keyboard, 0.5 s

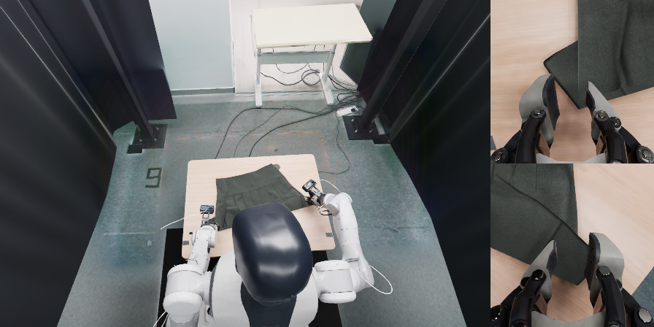R 335 1349 628, -43 74 52, 77 -1 64, 30. L -190 1351 471, 0 83 56, 100 0 -1, 30. Camera 1390, -1 85 53, 100 1 0

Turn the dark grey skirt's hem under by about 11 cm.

R> d9 r67 s19 i3 e6 j2 z41 L> a20 r68 s5 i6 e3 z41
